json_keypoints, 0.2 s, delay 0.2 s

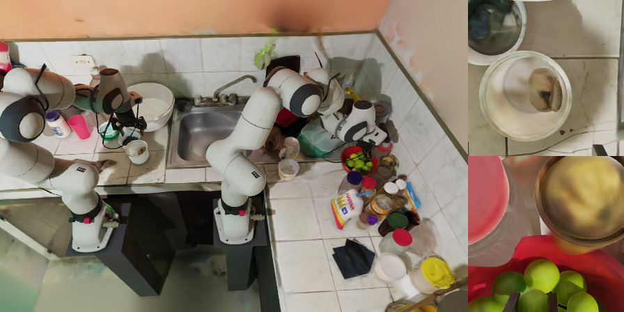R 214 -959 105, -8 -37 -93, -99 16 2, 23. L 348 163 190, -1 0 -100, 0 -100 0, 88. Camera -599 -267 1189, 62 -3 -78, -5 -100 0
{"right": {"points": [223.7, -915.0, 216.6, 235.3, -962.4, 104.9, 192.9, -955.5, 105.8]}, "left": {"points": [348.5, 162.9, 310.1, 347.4, 108.8, 190.2, 347.6, 216.6, 190.0]}}

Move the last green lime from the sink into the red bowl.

{"right": {"points": [228.7, -925.5, 201.5, 249.1, -976.2, 90.8, 191.7, -966.3, 91.0]}, "left": {"points": [348.5, 162.9, 310.1, 347.5, 109.0, 190.1, 347.6, 216.6, 190.1]}}
